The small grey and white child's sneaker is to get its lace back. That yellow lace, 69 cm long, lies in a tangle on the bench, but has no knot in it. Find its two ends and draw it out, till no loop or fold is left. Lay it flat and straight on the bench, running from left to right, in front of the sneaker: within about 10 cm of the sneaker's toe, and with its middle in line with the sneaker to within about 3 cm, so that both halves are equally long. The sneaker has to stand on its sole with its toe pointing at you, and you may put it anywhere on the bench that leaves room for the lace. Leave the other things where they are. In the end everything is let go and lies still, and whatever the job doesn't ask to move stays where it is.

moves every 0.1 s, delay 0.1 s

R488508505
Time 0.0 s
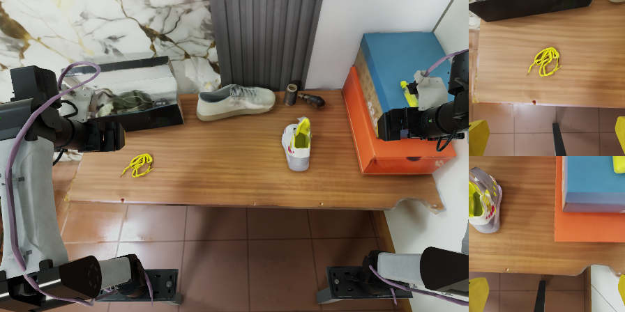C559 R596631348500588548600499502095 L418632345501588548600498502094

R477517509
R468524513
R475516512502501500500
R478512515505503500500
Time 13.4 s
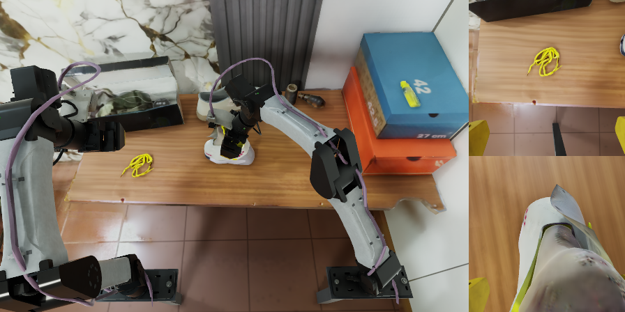C559 R491686378453588506518503598093 L418632345501588548600498501094

R531450497501501500500 L542521527492539509500
R541439493501502500500 L543521530492543510500
R559438487501507498500 L541517529495544509500
R571445479500510495500 L542514530498546507500
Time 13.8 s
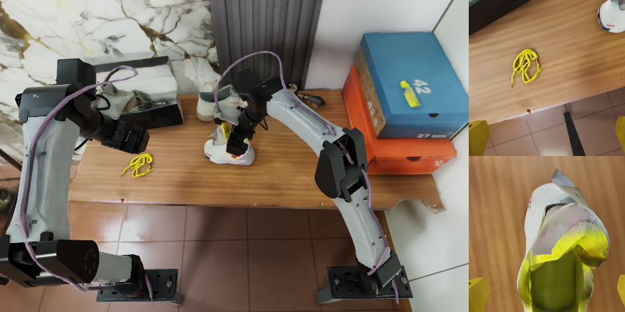C559 R498678376455589505521505598093 L432640352511593535593503464094

R580461471497513492500 L545515529499548505500
R580471472497515490500 L547516529500549503500
R580477472496516489500 L549516530502550501500
R581478472497517489500 L549516530503550500500
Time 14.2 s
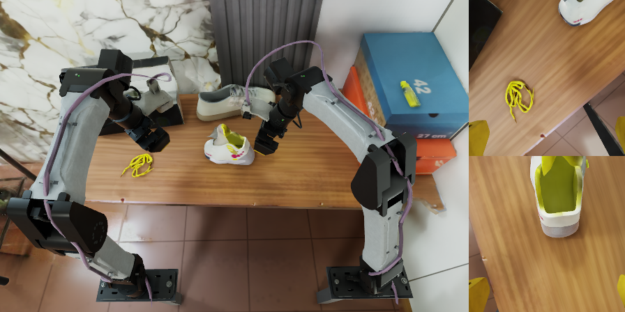C559 R518667369461592507531506595093 L444646360518595526571506429094

R582477471498517489500 L550516529504550498500
R582477469498517488500 L551516528505551496500
R581478469498517488500 L553518527505549495500
R581480467498517488500 L554521526505548494500
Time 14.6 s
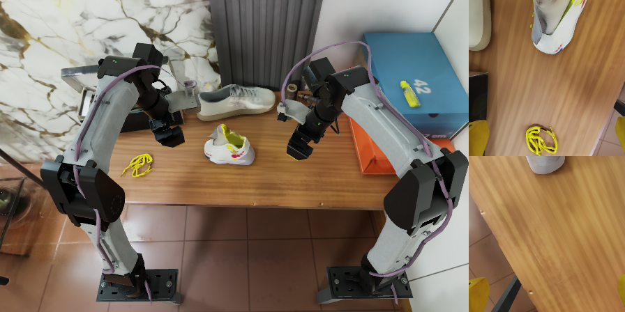C559 R545660359474596509549505587093 L461654372529595515523508403094

R577492468498515489500 L553524521502538494500
R571502468498512490500 L550526517499529495500
R557519474498506493500 L545527511496518496500
R546530480500502495500 L542527509494511497500
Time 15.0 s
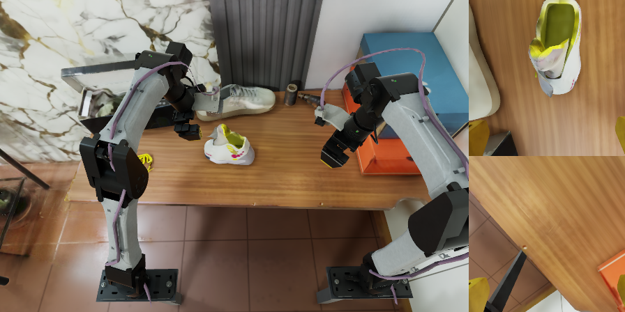C559 R568659350484598510565503576093 L477663381536593506487511401094

R527522489501499497500 L527518501494505498500
R513508498504497499500 L515509497495502498500
R505495505507497500500 L506501493495501498500
R503495502505498500500 L504499494496500498500
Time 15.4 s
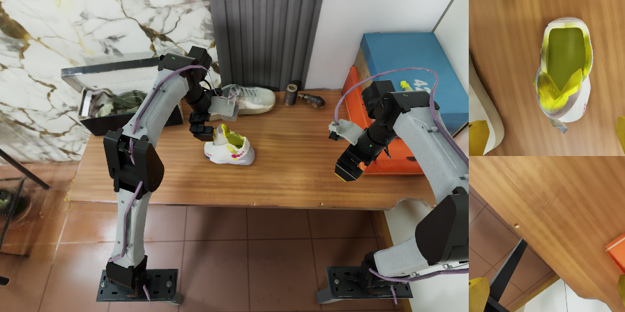C559 R576666346487599506566504575093 L485669383536593502480510403094

R503495499504498500500 L503499494496500498500
R502495498503499500500 L503502494495500498500
R502496497 L503502495496500498500
R502498498 L502502496497500498500
